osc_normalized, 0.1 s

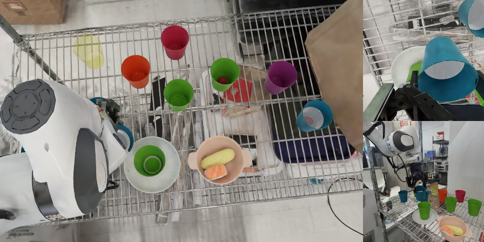R 683 125 148, 6 -12 -99, 98 -15 8, 75. Camera 531 -2 855, 25 -2 -97, -8 -100 0

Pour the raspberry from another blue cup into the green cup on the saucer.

[0.000, 0.000, 0.000, 0.000, 0.000, 0.000, 0.22]
